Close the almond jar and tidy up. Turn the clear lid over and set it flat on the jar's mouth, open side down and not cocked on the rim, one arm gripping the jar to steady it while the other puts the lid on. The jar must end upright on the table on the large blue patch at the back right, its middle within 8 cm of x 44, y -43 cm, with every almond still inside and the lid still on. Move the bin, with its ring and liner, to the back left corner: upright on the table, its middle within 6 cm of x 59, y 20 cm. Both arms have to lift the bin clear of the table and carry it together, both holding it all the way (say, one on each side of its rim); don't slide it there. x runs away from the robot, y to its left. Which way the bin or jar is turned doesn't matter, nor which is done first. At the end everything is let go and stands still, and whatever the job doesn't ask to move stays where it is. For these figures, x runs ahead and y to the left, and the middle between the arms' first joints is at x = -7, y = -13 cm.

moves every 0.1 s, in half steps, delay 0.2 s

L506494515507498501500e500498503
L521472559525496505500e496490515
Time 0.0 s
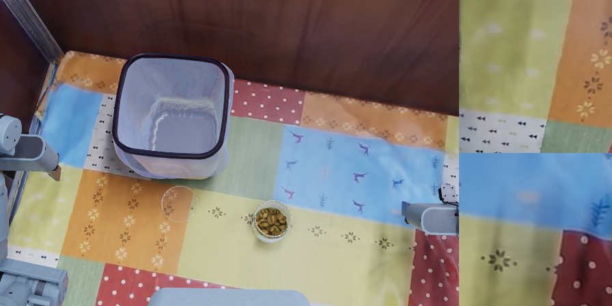C573 R604765298500596529600500498088e622758225 L398760314499600498600501498088e394746259

L547446602543494505500e494480526
L575414631558494502500e492474535
L601386637566496496500e492470538
L624368626570500488500e492468538
L636360599567504483500e493468536
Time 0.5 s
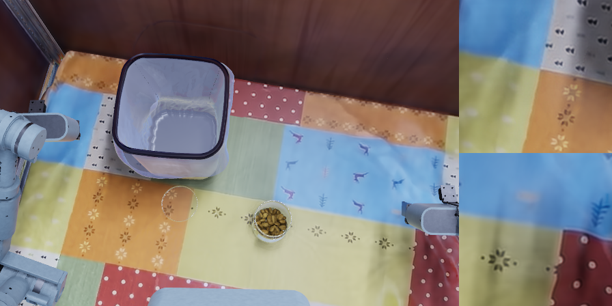C573 R604765298500596529600500499088e622758225 L412747337498594533600501505088e394743263

L632368564555510481500e494470532
L611394533541512482500e497476526
L567434514525508489500e497484516
L525474505510502498500e498492509
L504492501
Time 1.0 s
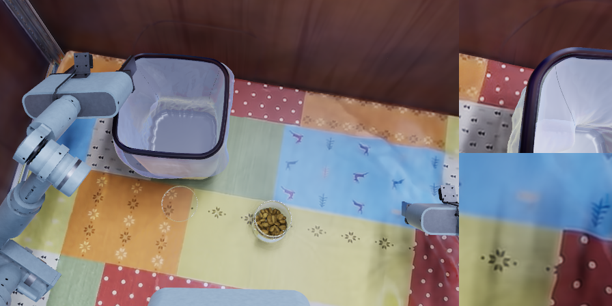C573 R604765298500596529600500499088e622758225 L444716358514566574598483497088e393737270

L500494500
L500494500
L500494500
L500496500
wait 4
R496502502e498502499
R484508510503504503500e490506494
R466514521508510506500e479510485
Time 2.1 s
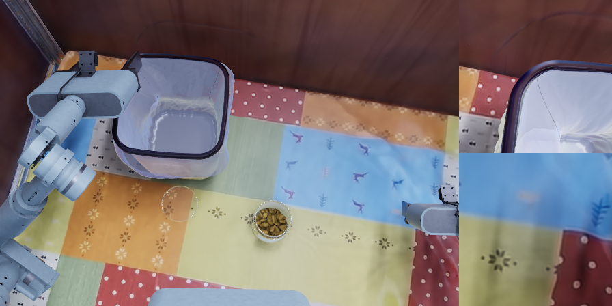C573 R604765298500596529600500499088e621758224 L446714358515564576598482496088e393736271

R447520529512514510500e470514477
R430524533515518513500e462518471
R416526534517520517500e453520466
R401524537519522521500e447520461
R385518534521522525500e441518455
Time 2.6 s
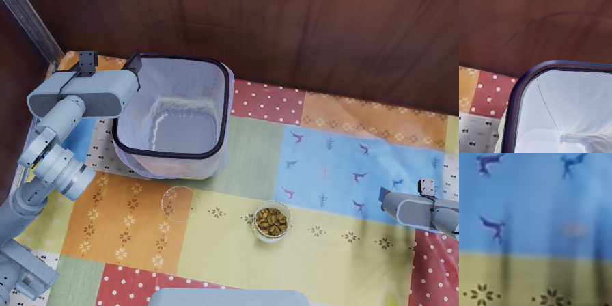C573 R591769306497591540598510485088e614761219 L446714358515564576598482496088e393736271

R372508531522522529500e436516452
R362498525523524535500e432512448
R354486518522522539500e431510445
R350472510521520544500e430504444
R351454503521518546500e431500442
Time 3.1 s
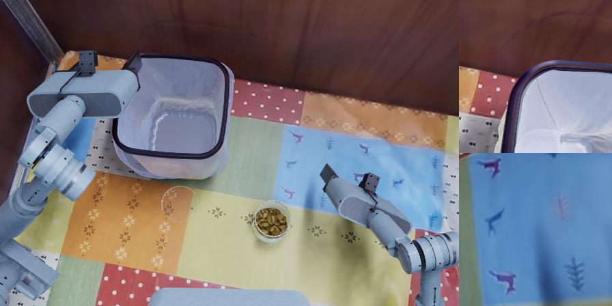C573 R558770316484577562585542469088e598765206 L446714358515564576598482496088e393736271

R353442494521516549500e434496442
R361430488518514550500e438492443
R372424481516510550500e440490450
R385418479514508548500e448488453
R403420476511506543500e452486457
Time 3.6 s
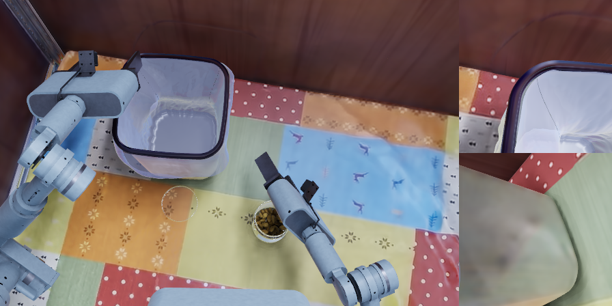C573 R519753317466550580550581470088e581765192 L446714358515564576598482496088e393736271

R420424477510504537500e460486464
R440436478507504532500e470488470
R457454482506502524500e478490479
R475472489504500514500e488494487
R491492495e493498496
